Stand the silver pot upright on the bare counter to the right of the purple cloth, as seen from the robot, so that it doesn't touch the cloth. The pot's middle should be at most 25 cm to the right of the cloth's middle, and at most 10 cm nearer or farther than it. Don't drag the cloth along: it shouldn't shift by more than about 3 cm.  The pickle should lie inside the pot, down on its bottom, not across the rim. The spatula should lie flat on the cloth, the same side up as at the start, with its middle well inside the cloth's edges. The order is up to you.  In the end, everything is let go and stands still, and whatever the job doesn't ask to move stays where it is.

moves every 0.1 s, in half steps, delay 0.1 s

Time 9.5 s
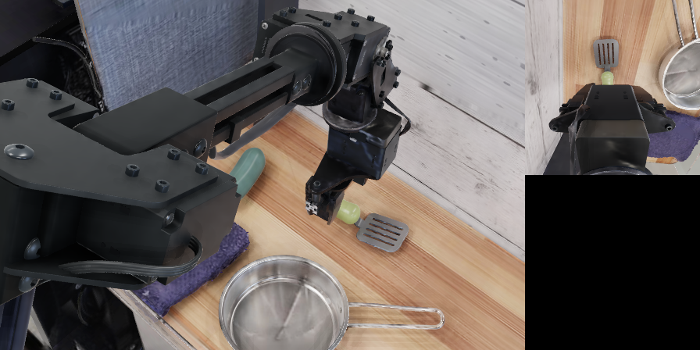C552 R520626340502600498555500583042

R500534498
R497536495
R497526497
R497518497
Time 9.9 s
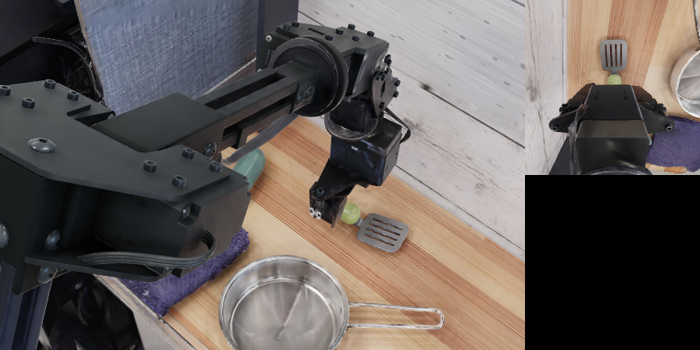C552 R521630342503600500555498583042

R499512494499500502460
R497506497499500502460
R497506497496500501474
R497506495496500501483
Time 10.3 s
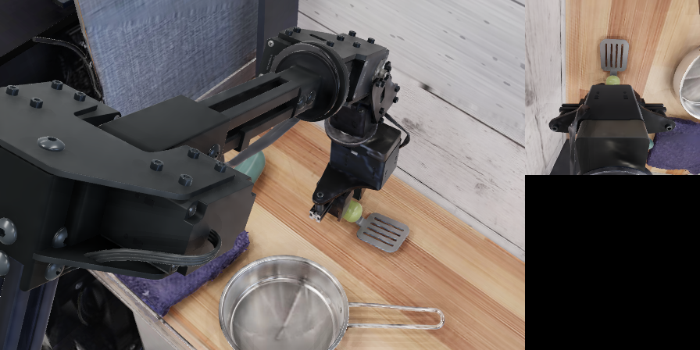C552 R521631342502600501556498583019

R499506494496500501483
R499504494498500500483
R499504496
R498504499
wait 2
R499472502
R497444507
R462426503
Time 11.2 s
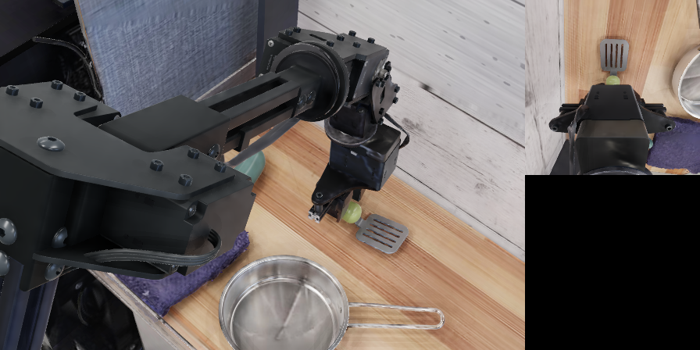C552 R519631340499600496557503582019

R427418495
R402420492506496499490
R380444489502492500490
R374464487502492500490
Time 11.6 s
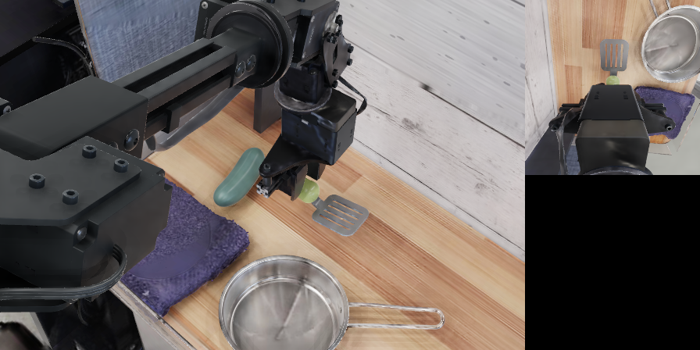C552 R505618338500600498559501581019

R374476487504494499490
R388502487504492499490
R404524494506492499490
R439534496504494499490
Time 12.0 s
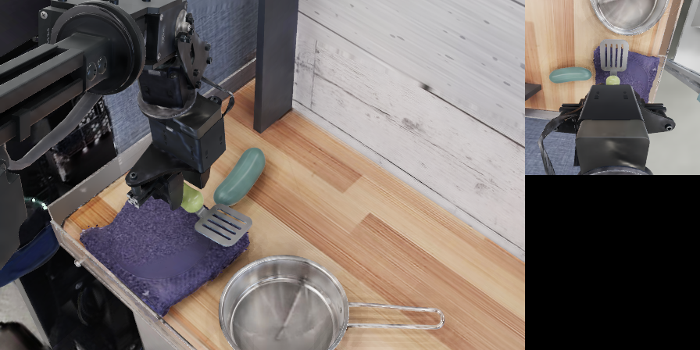C552 R483619334500600498559502581019

R467536501502494500490
R486520503
R493504504
R493496506
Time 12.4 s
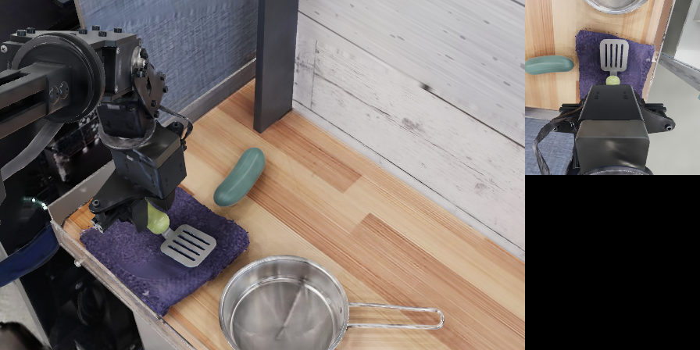C552 R480623334501600498557501582019

R494494508
R494494508
R494496508
R495496505
R499496504
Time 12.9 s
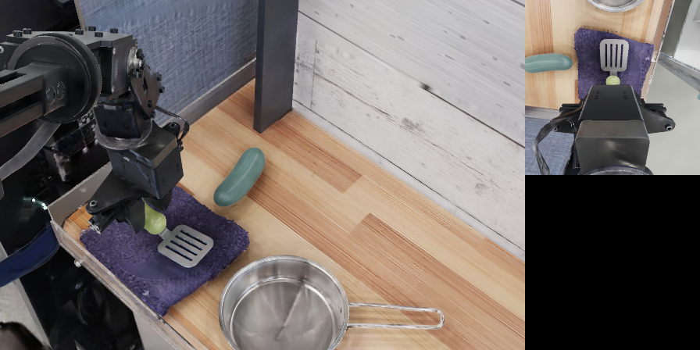C552 R479623334501600499557501582019

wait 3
R500516500
R500532500
R500530498
R499524494
